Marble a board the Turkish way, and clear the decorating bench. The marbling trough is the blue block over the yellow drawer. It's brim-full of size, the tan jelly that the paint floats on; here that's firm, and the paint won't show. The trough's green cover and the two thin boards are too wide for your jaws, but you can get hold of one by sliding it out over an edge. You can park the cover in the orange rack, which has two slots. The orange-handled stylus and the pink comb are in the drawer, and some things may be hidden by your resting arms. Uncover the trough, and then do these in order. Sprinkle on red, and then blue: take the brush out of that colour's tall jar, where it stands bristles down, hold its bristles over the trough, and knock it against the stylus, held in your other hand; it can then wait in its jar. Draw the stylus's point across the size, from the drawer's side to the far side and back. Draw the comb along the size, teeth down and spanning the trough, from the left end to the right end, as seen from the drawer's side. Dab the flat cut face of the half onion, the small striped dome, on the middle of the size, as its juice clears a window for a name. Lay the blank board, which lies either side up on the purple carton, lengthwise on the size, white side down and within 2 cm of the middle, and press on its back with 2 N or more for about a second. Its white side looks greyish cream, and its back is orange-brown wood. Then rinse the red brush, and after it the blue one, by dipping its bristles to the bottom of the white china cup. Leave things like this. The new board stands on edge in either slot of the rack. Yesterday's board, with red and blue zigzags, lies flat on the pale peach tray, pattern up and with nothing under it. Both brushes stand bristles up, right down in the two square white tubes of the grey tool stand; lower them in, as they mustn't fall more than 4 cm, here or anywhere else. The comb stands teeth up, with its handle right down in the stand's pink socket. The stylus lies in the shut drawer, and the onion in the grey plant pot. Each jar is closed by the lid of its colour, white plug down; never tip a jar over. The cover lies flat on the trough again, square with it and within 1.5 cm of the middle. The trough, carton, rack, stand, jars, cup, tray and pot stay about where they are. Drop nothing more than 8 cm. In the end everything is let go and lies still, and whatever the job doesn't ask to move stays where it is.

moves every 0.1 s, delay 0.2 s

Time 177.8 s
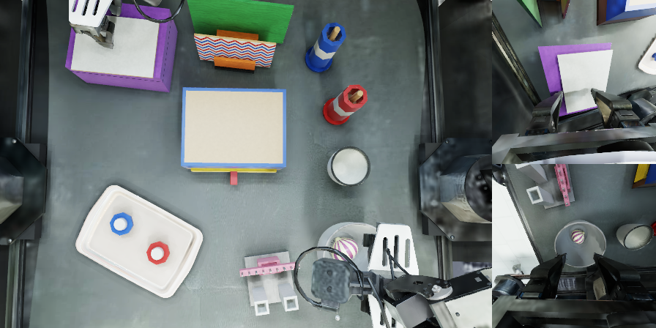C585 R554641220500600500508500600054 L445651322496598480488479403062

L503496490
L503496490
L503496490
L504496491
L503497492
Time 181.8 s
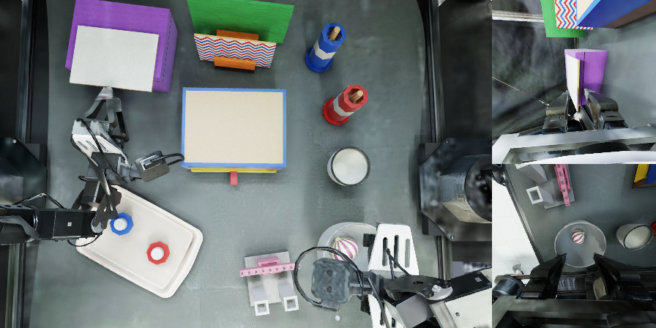C585 R554641220500600500508500600054 L445651295509524597499597476032

L499501502
hold
L499501501502501502500
hold
hold
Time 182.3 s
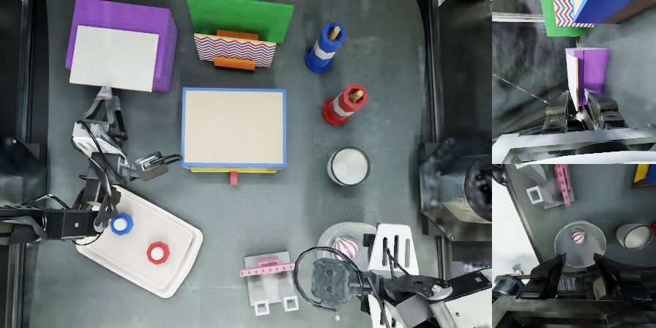C585 R554641220500600500508500600054 L444651295509523597498597478032

hold
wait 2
L499500504
L498501508501500501500
L499502513501500501490
L498504517501500501490
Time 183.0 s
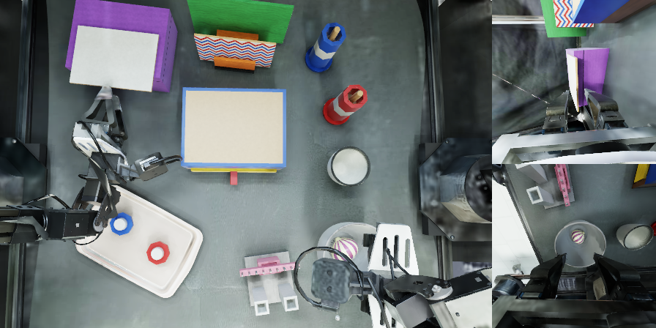C585 R554641220500600500508500600054 L445651296511521597496598479032

L499504517500500501491
L499503516
L499503511
L499502507
L499502503
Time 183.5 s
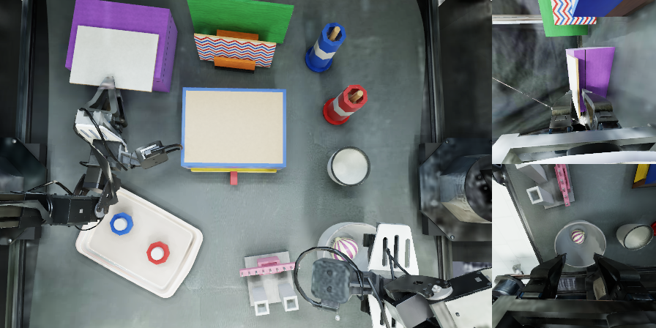C585 R554641220500600500508500600054 L445652302511520597495598480020

L499501502
L499500502
L498500502
L499500501500499499481
L499500501500499499481
L500501500500500500493
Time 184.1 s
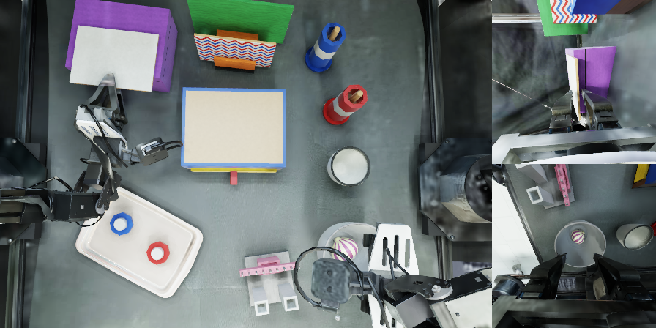C585 R554641220500600500508500600054 L445652302511520597495598480008

L500502500499500500493
L499494499504500500493
L499487498509500499493
L503472493515501503494
L506461489519502507495
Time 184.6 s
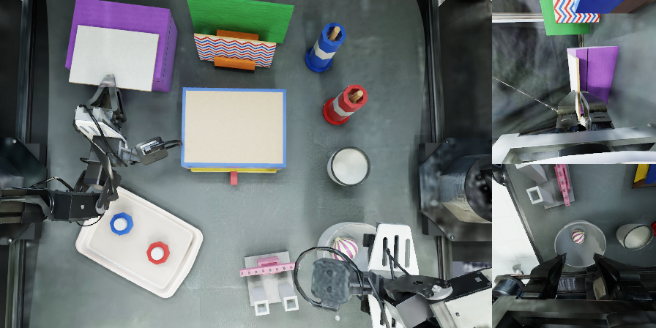C585 R554641220500600500508500600054 L444650303510516598496599484006

L515455481515505518500
L521453477510505526500
L526457475506505529496
L527461475505504530496
L527467477504503531496
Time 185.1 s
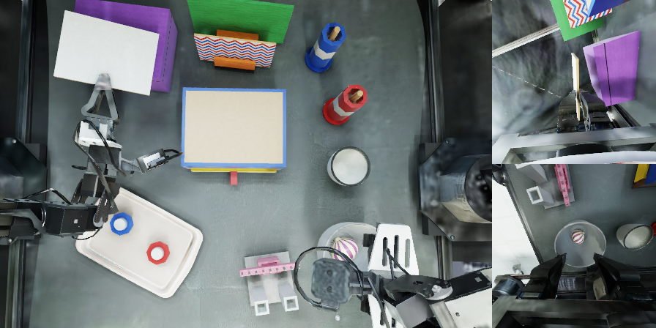C585 R554641220500600500508500600054 L449634296513502599463593503005

L527470478504503531496
L526476479504502531496
L526478479504502531496
L525481481504501531496
L525484482503502531496
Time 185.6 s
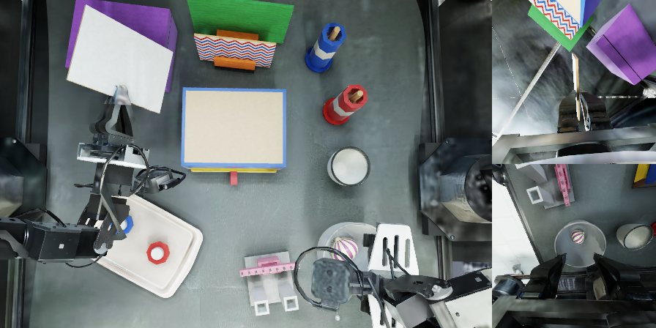C585 R554641220500600500508500600054 L459625289515504599423563509005

L525487483504502532496
L525491483504502533496
L526493483504501533496
L526495483504501533496
L525498484504501533496
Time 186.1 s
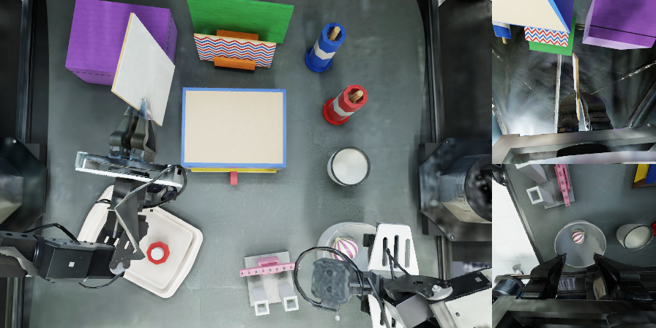C585 R554641220500600500508500600054 L469622283513507599401507513005

L525500485503502533496
L525502486503502533496
L525504486503502534496
L525506486502502534496
L525507487502501534496
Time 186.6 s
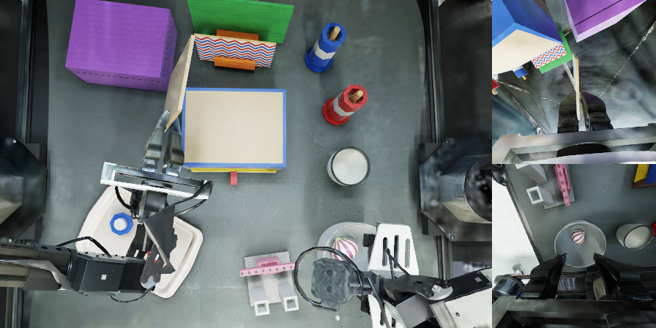C585 R554641220500600500508500600054 L478624279510510599410459513005

L526508488502502534496
L525510488502502534496
L525512489501502534496
L525514490500501534496
L525516492500501534496
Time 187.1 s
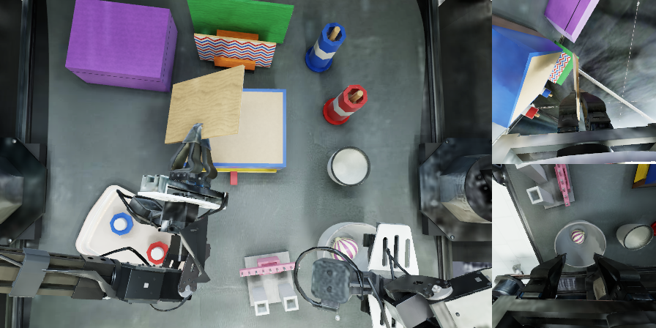C585 R554641220500600500508500600054 L489632274507513599452414514005

L526518492500502534496
L522514494500501527496
L518509495499501521496
L511501497500501511496
L506495498500500504496
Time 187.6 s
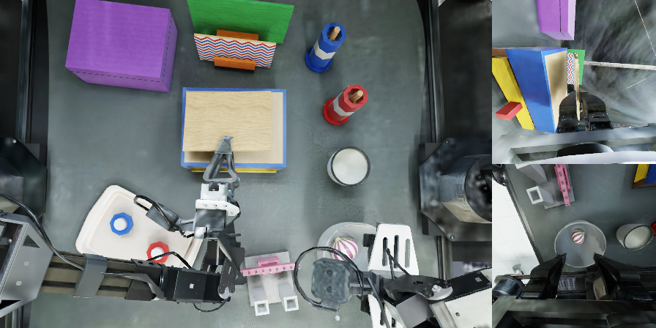C585 R554641220500600500508500600054 L499642271502516599498401516005

L503493499
L503492499
L502491499
L502490499
L501492500
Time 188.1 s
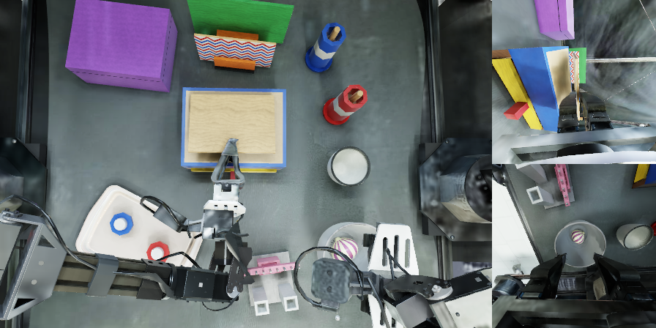C585 R554641220500600500508500600054 L500643271501517599502401517005

L501494500
L501495500
L501495499
L501497500
L500497500
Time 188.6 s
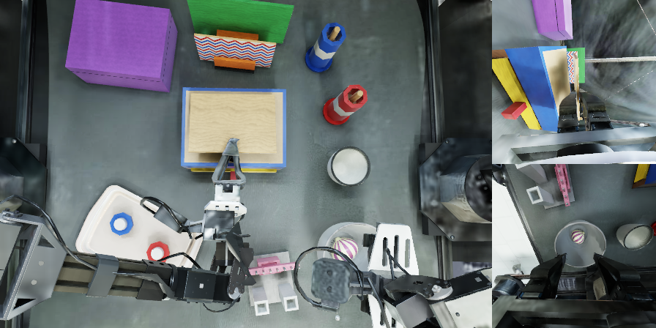C585 R554641220500600500508500600054 L500642271501516599502401516005

hold
hold
hold
hold
hold
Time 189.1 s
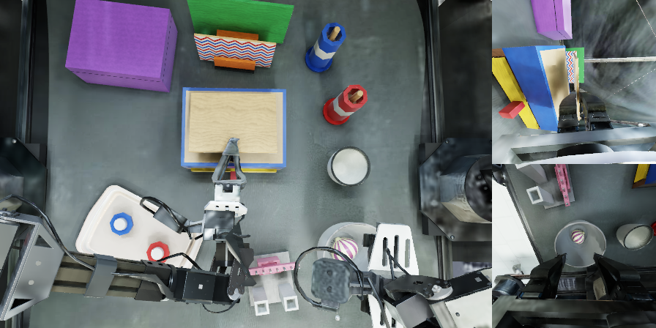C585 R554641220500600500508500600054 L500641271502516599501401516005

L501504499
L501508499499500500496
L501513500498500500496
L500519500497500500496
L501516500498500500514
L499513501499500501506
L499508502495500501513
L499507502490499501507
L498505505482499502513
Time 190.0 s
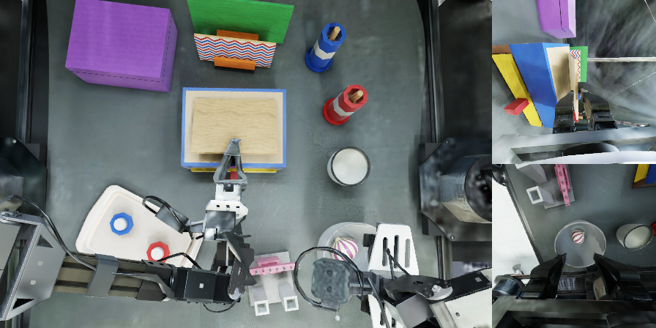C585 R554641220500600500508500600054 L501644271503520598500402520014

L499502505475499501508
L499503506472499500511
L498505504471499500507
L498507494474500500500
L498507484478500500500
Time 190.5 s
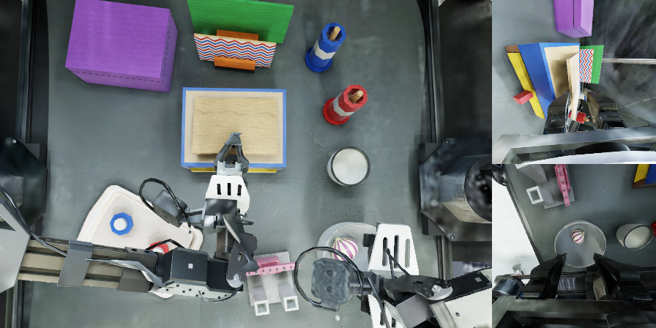C585 R554641220500600500508500600054 L501645272502552585502415552033

L498505473486500500500
L500503468493499500500
L500501475
L501503483
L501506492
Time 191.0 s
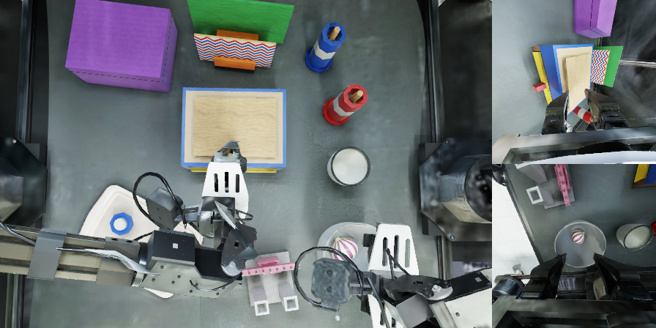C585 R554641220500600500508500600054 L500645265501567574501426567033

L500507497
L500507497
L501507497
L500507499
L500505499
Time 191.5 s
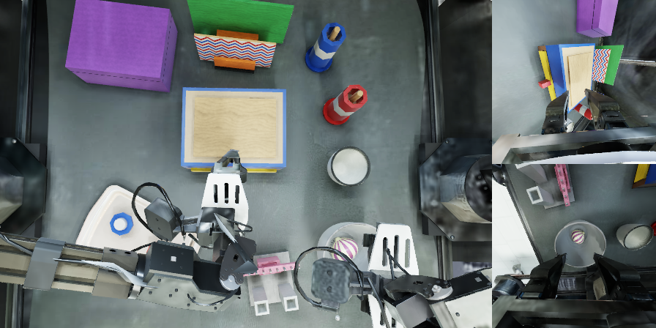C585 R554641220500600500508500600054 L500644263502568573501427568033

L501502498
hold
hold
hold
hold
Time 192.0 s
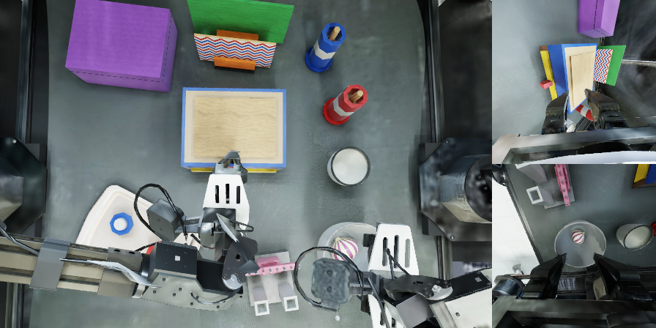C585 R554641220500600500508500600054 L500646263501568573501427568033

L503493506495497498491
L506487511490495496491
L506483525481489495478
L506478538475485494482
L500490540475485497483
L493504535478487500493
L494509519487492500500
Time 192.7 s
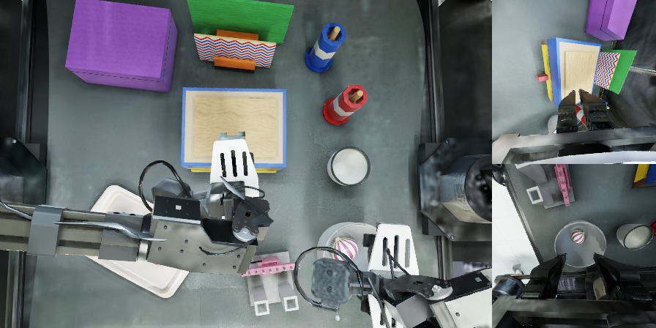C585 R554641220500600500508500600054 L502643272494585553488447584000

L497509507494497499500
L500506500
L498503499
L497502499
L497502500
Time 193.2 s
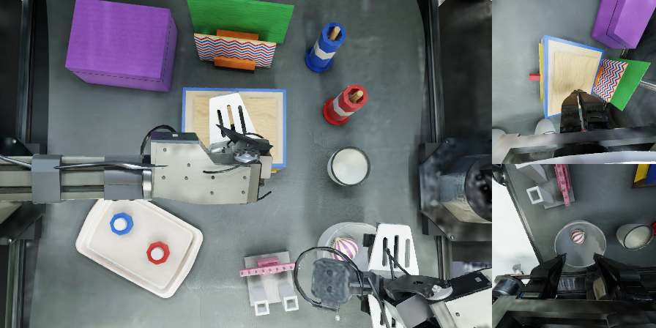C585 R554641220500600500508500600054 L501646277492590542481457588000

L497501499
L497501500
hold
hold
hold
L500498500
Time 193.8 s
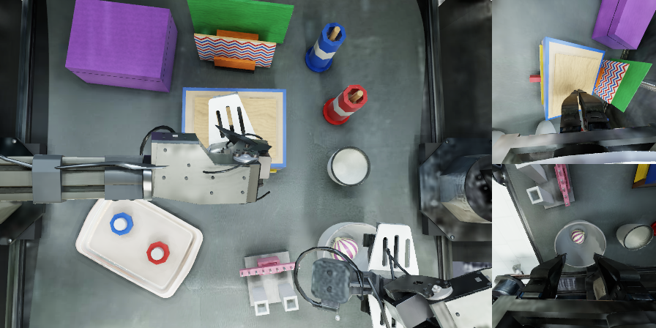C585 R554641220500600500508500600054 L500647276491590542482457588000

L500498500
L500498500
L501498500
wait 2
L501502501
L501505505
L502509506500499501500
L500513508
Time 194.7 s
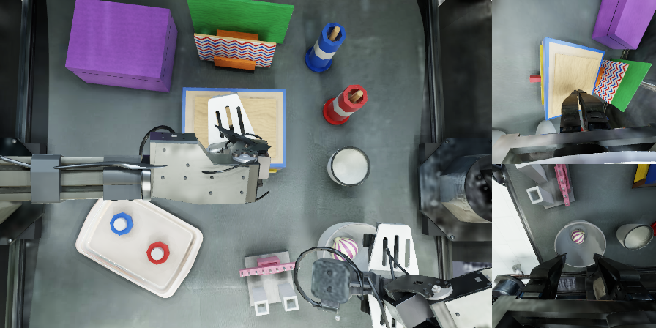C585 R554641220500600500508500600054 L500646276492590542482457589000

L500515508
L500515507
L498514506
L498511505
L497510505
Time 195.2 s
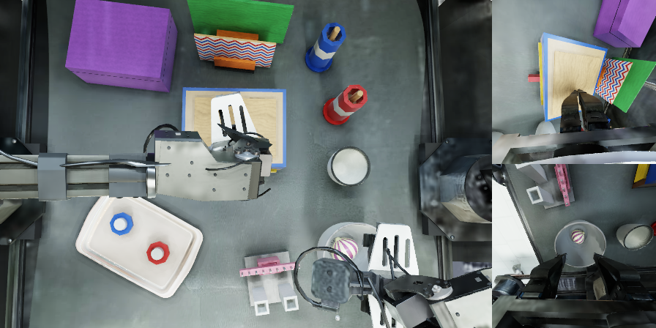C585 R554641220500600500508500600054 L502649277492591542482458589000

L498508505
L497508505
L498508505
L498506504
L498504503
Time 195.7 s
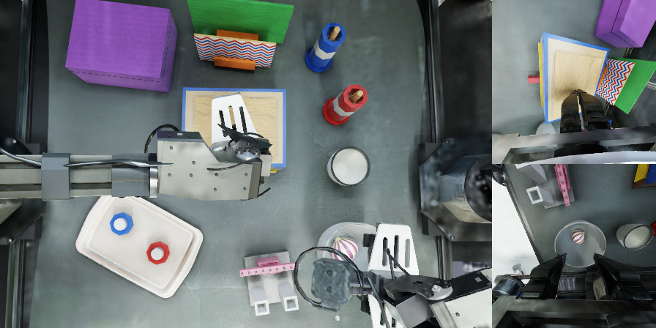C585 R554641220500600500508500600054 L501650278491590542482457589000

L499503502
L499503502
L499502502
L500503502
L499503502
L499502502
L499503502
L499502502
R500495512 L499503502
R500491523 L499504502
R500484544500500502492 L499498502
R501482558500500502492 L499492502500499499500
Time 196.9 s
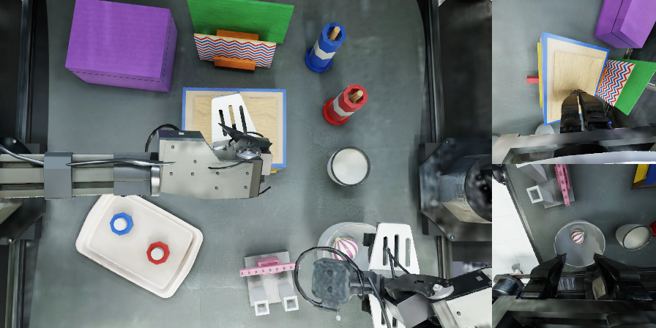C585 R554640223500600500507500600054 L501650278491590542482457589000

R502482566500501502490 L499476503
R503485568500502501493 L501463502
R502489568500502501491 L502458500
R503493568500501501494 L503461499500501497500
R501496568500501502492 L503473499500501497500
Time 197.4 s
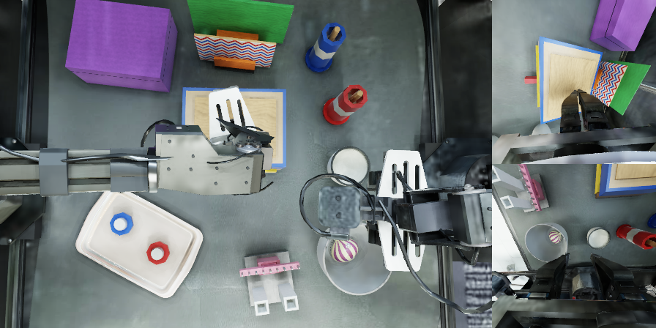C585 R553633247496600501505500600040 L500646279489590542481457588000

R500498569500502503494 L503482499500501497500
R499502568499502503500 L504486499500501496500
R498506568499501503500 L504487498500501497500
R498508556499501503500 L504488498500501497500
R498508544 L503488499500501497500
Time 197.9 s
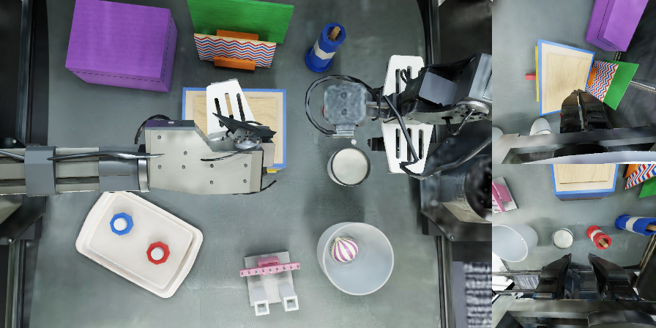C585 R555633281494600501504500600031 L500640279489590542481456588000

R498504523 L503491499
R498501510 L503494499
R497499502 L501497499
R497500501 L501499499
R497499501
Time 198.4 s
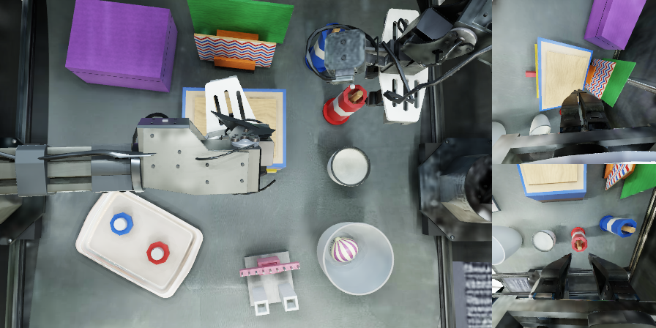C585 R555635291493600500505500600031 L500638279491590542480457588000

R498499501
hold
hold
hold
hold
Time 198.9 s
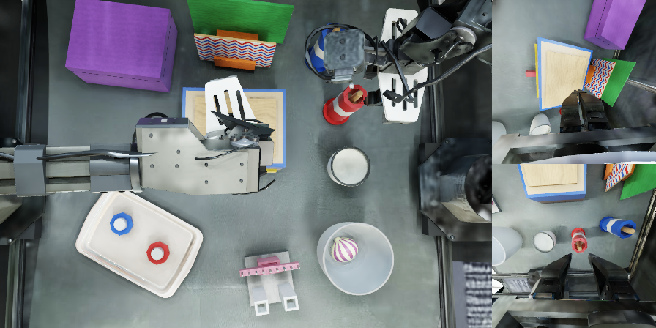C585 R554634291492600500505500600031 L501637279491590542480457588000

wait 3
R500503501
R501508500500500501500
R500515500
R501522499
R502524498
R502523498
R503516498
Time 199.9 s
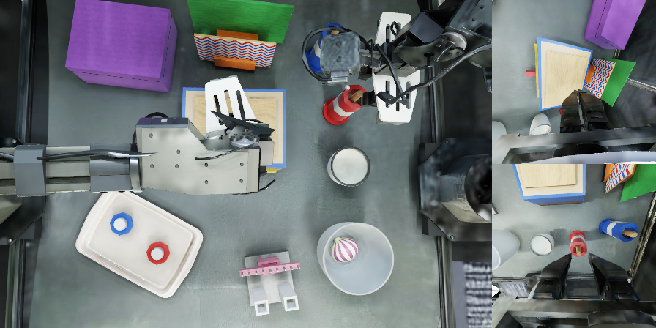C585 R553640292490599501505500600031 L501637279491590542480457588000

R503510498
R503506497
R503504498
R504504498
R503503498
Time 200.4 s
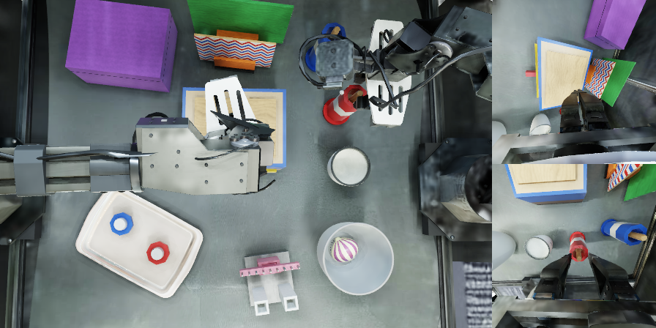C585 R553643292490599501505500600031 L501637279492590542480457588000

R503504498499500499469
R502503499499500500470
R501502499500500500483
R502501499500500499491
R501501499500500499491
